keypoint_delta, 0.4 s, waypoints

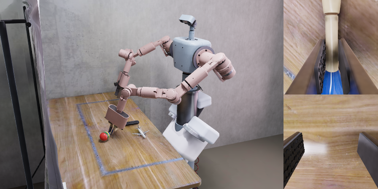R -192 731 1987, -34 93 -12, -33 0 94, 62. L -206 849 1589, -34 92 18, 81 38 -45, 13. Camera 873, 0 34 94, 100 0 0

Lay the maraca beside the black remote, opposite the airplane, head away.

R500500501501499495499499504 L526470544495495515521505509
